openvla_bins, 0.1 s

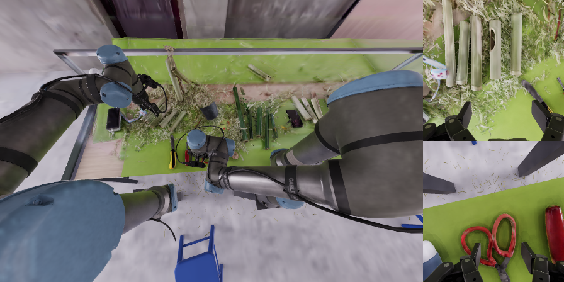R -67 102 749, -4 38 93, -99 -13 1, 64. L -337 -157 662, -3 38 93, 89 43 -14, 87. Camera 760, 4 -38 -92

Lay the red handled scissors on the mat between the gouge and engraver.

131 119 108 128 128 128 255 128 128 128 128 128 128 255
